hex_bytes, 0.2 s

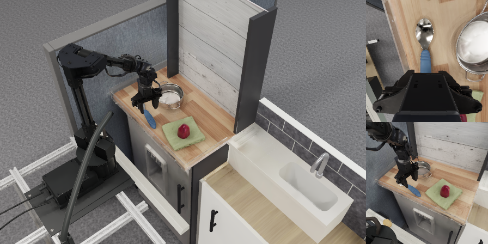R -108 874 864, 1 100 1, 89 -1 46, 40. Camera 929, 0 74 68, 100 0 0

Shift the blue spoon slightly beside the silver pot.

7FD7F78388077FC802479
